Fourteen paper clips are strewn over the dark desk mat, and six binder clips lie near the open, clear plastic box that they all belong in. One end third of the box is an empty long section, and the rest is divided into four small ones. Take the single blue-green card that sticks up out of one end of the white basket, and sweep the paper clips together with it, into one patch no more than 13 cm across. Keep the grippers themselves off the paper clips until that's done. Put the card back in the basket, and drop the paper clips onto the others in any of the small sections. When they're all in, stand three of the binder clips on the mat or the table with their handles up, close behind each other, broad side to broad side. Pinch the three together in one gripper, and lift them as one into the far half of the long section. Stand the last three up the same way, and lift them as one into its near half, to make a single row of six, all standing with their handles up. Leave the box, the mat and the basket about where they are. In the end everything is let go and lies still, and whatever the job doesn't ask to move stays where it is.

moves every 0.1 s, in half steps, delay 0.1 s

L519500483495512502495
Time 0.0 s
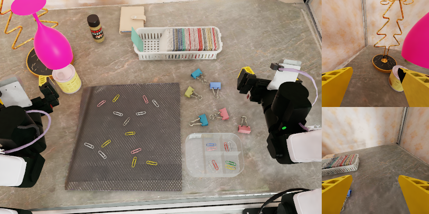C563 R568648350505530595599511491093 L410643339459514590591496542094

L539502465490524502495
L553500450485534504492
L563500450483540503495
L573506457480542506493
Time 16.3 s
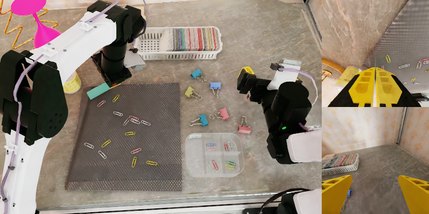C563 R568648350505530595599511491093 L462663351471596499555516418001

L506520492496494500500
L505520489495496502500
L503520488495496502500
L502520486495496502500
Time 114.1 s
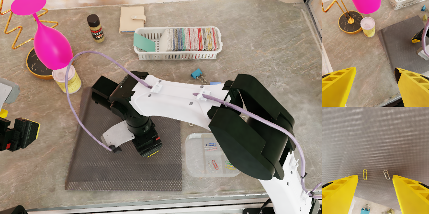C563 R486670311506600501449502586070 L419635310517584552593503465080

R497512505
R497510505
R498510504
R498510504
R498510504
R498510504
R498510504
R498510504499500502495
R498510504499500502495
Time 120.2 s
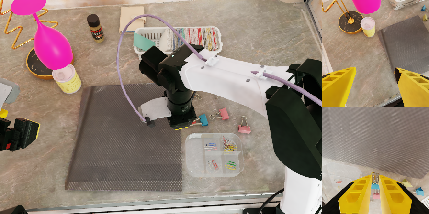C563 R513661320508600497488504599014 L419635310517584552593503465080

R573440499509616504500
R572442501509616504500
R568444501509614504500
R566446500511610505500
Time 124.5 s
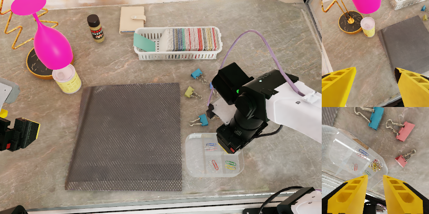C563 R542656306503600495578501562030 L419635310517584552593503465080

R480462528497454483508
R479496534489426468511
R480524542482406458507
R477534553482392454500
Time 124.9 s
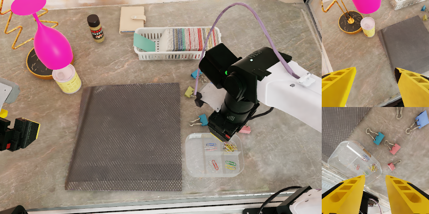C563 R536650313513599498558494582044 L419635310517584552593503465080

R476532560482384454500
R467536560480388458500
R462546557479394461500
R478560534480424468500
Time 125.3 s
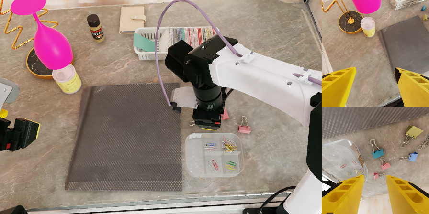C563 R530654322529596503513493599044 L419635310517584552593503465080

R496570514482452476500
R510554502487474485500
R509538504493486492500
R509532500494492493500
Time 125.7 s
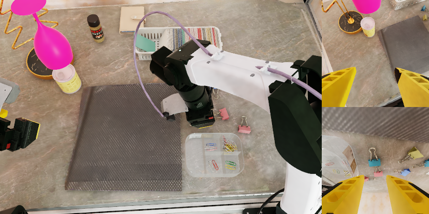C563 R527659325536593506488498599044 L419635310517584552593503465080

R510530498494494493500
R511530496494496493500
R511530496494496493500
R510528494494498495500
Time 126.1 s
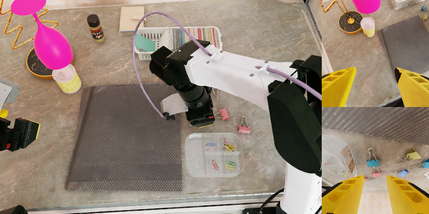C563 R527660325537593507485498599044 L419635310517584552593503465080

R509520495494500495500
R504510497
hold
hold
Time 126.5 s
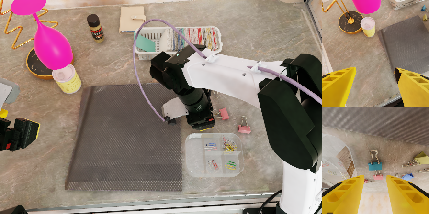C563 R528663324539592505484502599044 L419635310517584552593503465080

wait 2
R502516501
R504534502502504501500
R503544504
R500546504501502503500
R498536504
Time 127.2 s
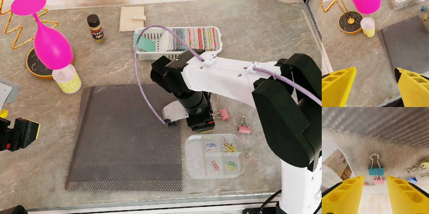C563 R528667324540592504484502599044 L419635310517584552593503465080

R501530503502502501500
R502520501
R502514501
R502508501
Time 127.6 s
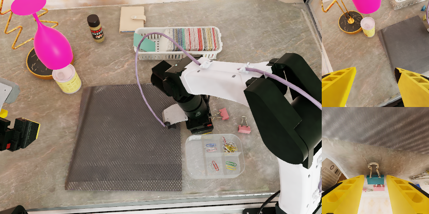C563 R528671324539592505484502599044 L419635310517584552593503465080

R502504501
R503504499
R503504499
R503504499
R503504499
R503504499
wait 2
R501502498500502500495
R501502498499502502495
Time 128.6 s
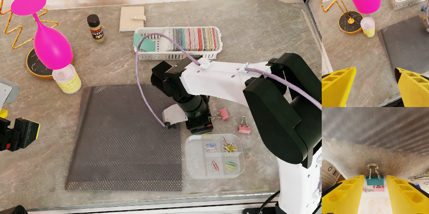C563 R528672325539592505484501599043 L419635310517584552593503465080

R501502498499502502492
R501502498499502502492
R499502497499502502492
R498502499499502502492
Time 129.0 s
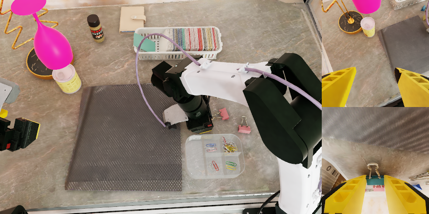C563 R528672325540591505484501599033 L419635310517584552593503465080

R498502499499502502492
R496502498498502504495
R496502498498502504495
R498502499499502502506
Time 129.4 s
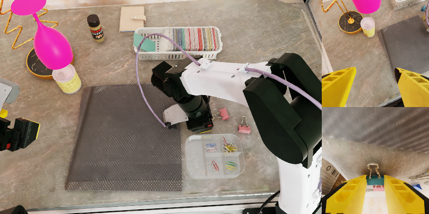C563 R529672325540591505484501599032 L419635310517584552593503465080

R496502498
R496502498
R498502499
R496502498
R496502498
R496502498
R496502498
R499480497
R500458496497502501500
R502436492
R502416490496502500500
R493400501503502504500
R486388511509504509500
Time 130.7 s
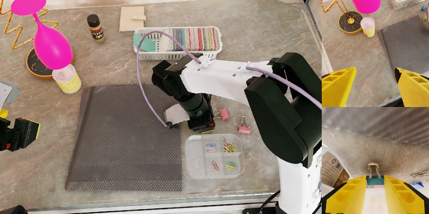C563 R530669324542591503485504599032 L419635310517584552593503465080

R459396516541520521500
R438408515567536532500
R416424518593554542500
R398436525608562548500
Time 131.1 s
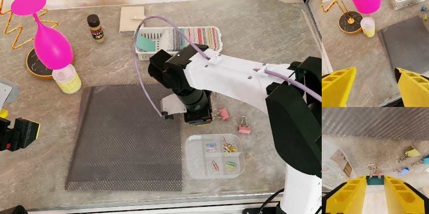C563 R525660325536592514495487599032 L419635310517584552593503465080

R391444539612572568500
R389442552611576588500
R393440545606576603500
R388436536602572612500
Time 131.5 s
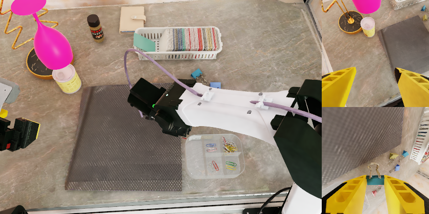C563 R511662324524584549534445576032 L419635310517584552593503465080

R389434525591566622500
R390430517583562630500
R402422511575560637500
R407416505568556642500
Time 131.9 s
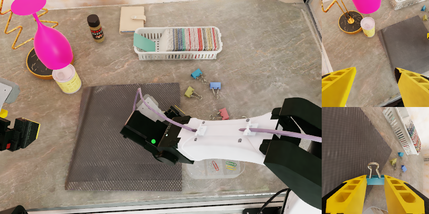C563 R501664323507571570571447546032 L419635310517584552593503465080

R420436496556548630500
R428458488546540619500
R449488500531530583500
R467506513522520552500
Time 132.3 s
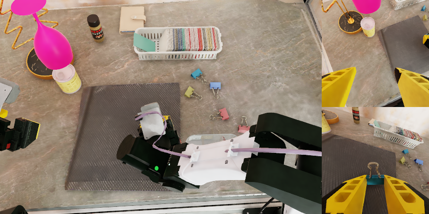C563 R493664320491553584596482522032 L419635310517584552593503465080

R477486520517514534500
R479468517514510527500
R481456513514508522500
R483458512513508519500
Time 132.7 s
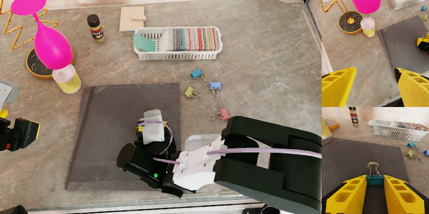C563 R491669320489550586598492517032 L419635310517584552593503465080

R484460510512506517500
R484462510510506516500
R487466509509504513500
R487470505508502511500
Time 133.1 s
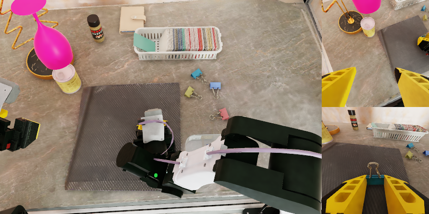C563 R491667321489547588599495515032 L419635310517584552593503465080

R487474505505502509500
R488480503504500506500
R490484502
R494488499
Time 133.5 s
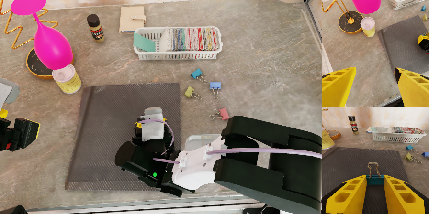C563 R490665322489544589599498513032 L419635310517584552593503465080

R496492498
R498492499
R498496499
hold
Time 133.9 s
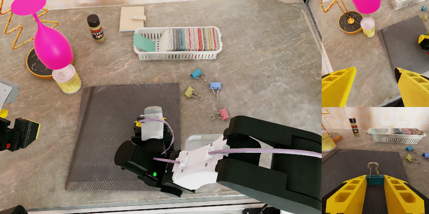C563 R489664322489544589599499513032 L419635310517584552593503465080

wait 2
R499510513
R494518526
R491526533499498502500
R489540537
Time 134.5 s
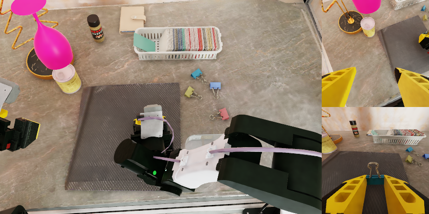C563 R489662324488542590599501512032 L419635310517584552593503465080

R493560523496494494500
R496568509494492490500
R495554502494492493500
R496542498494494493500
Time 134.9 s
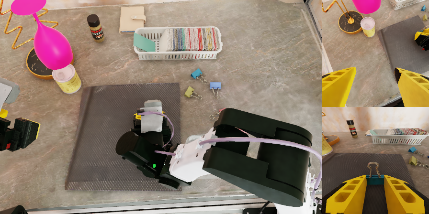C563 R488666328489542590599502511032 L419635310517584552593503465080

R498534499494494493500
R500534500494496493500
R501536498494496493500
R501536498494496493500
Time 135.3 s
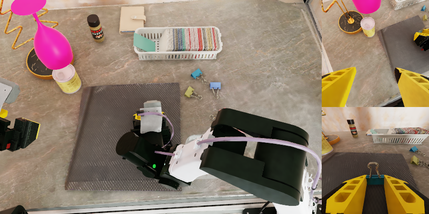C563 R488667328489541590599502512032 L419635310517584552593503465080

R501532498494496493500
R501520498495496496500
R500506500
hold
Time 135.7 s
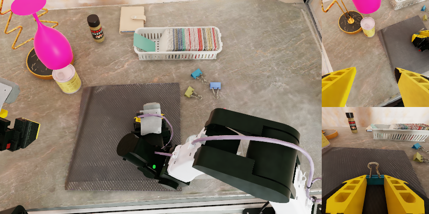C563 R488670328488544589599500513032 L419635310517584552593503465080

hold
hold
R501500498500500500514
R501498498
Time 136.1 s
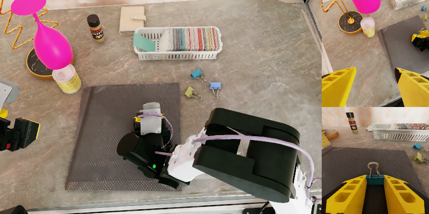C563 R488670328488544589599500514034 L419635310517584552593503465080

R503494499501500498530
R504492497501500498521
R507488481499500497511
R509486467
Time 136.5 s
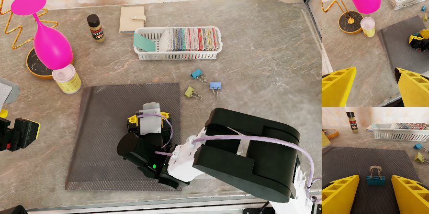C563 R488671328488544589599499514066 L419635310517584552593503465080

R515478454500502496500
R519468445
R524438449500504496500
R530412461501506494500
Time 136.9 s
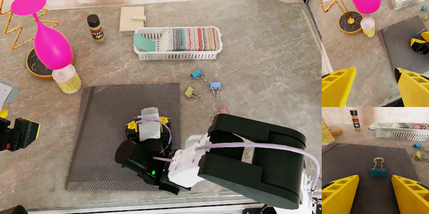C563 R487669322486546588599498517066 L419635310517584552593503465080

R541402475497506483500
R551408480494502471500
R574434497482492434495
R594452511470480404495
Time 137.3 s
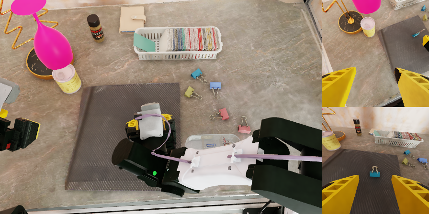C563 R490656319488549586598493518065 L419635310517584552593503465080

R604474518457466380492
R614488516450456368493
R617502504435442370494
R622508495426432376500
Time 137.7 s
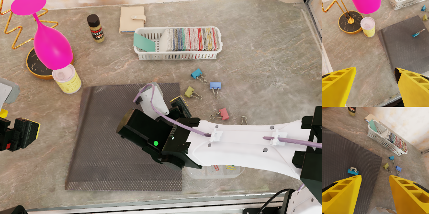C563 R502651325506565576581452534055 L419635310517584552593503465080

R623512492417428390500
R619512487412426401500
R618518476405420415500
R620528466395418426500
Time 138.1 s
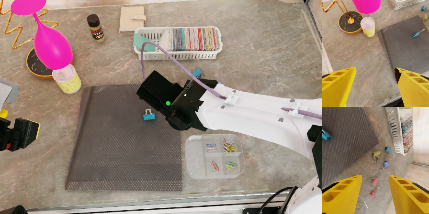C563 R518652330524581553538441572053 L419635310517584552593503465080

R622544471392420438500
R618546478394424448500
R592550475413438464500
R565554464431452474500
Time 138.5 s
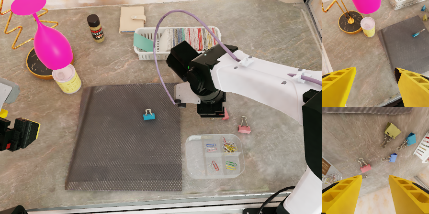C563 R537658333536590524499475597053 L419635310517584552593503465080

R537536460450466483500
R516518461468478489500
R512502466477488492500
R511496468484492492500
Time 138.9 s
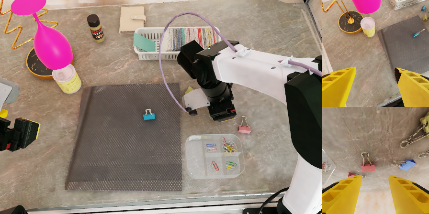C563 R542664333539591513482494598053 L419635310517584552593503465080

R513496468484496492500
R513496468486498493500
R514496471487500494500
R511496476489500495500
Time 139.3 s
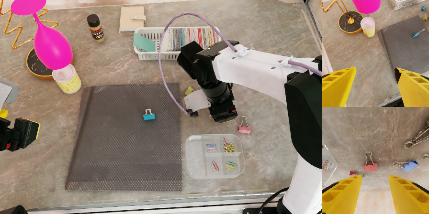C563 R543664331540591510480498598053 L419635310517584552593503465080

R508496484494500495500
R505496489
R502498496
hold
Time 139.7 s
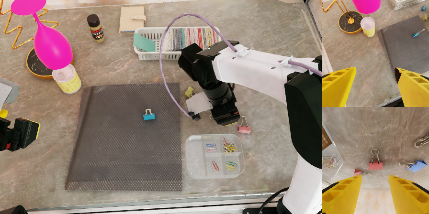C563 R544663329542591507480502598053 L419635310517584552593503465080

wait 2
R496516503502496501500
R494534504502492501500
R490544506504492502500
R491552509504492502500
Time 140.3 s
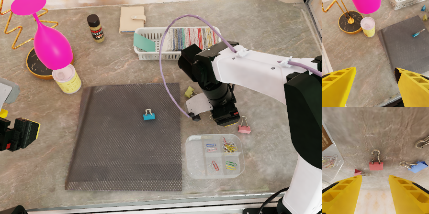C563 R544664329542591507479502598053 L419635310517584552593503465080

R494550508502494501500
R497546505
R498534504
R499526502
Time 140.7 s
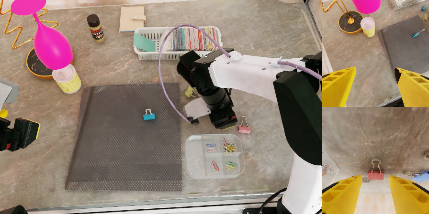C563 R543670329542591508477502597053 L419635310517584552593503465080

R498520504
R498518504
R499518502
R501516503
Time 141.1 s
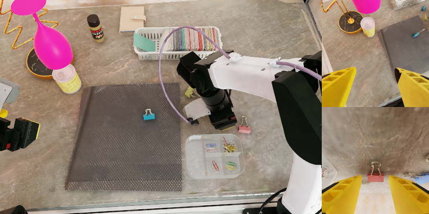C563 R543670329541591508477501597053 L419635310517584552593503465080

R502514501
R499508502
R499504502
R499504502
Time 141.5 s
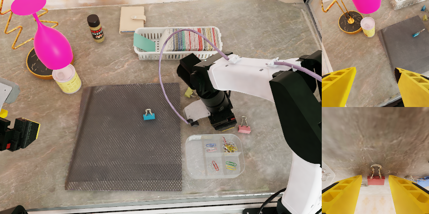C563 R543672329541591509476502597053 L419635310517584552593503465080

R499504502
R499504502
R499504502500500500495
R500504500500500500495
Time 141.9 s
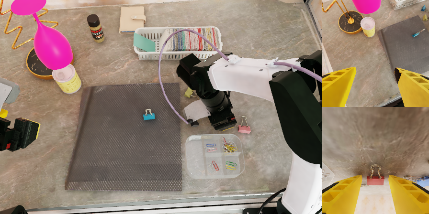C563 R543672329542590509476501597051 L419635310517584552593503465080

R500504500500500500492
R500504500500502500492
R500504500499502502492
R498504499499502502492
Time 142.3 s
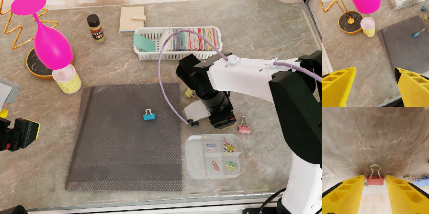C563 R543672329542590510475501597042 L419635310517584552593503465080

R498504499499502502492
R498504499499502502492
R498504499499502502492
R498504499498502504492
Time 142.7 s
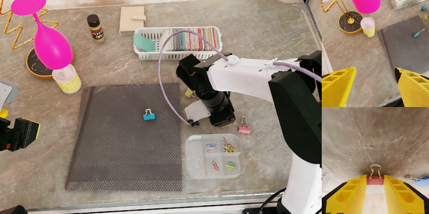C563 R543672329543590510475501597031 L419635310517584552593503465080

R498504499498502504495
R498504499499502502495
R496504498499502502506
R498504499
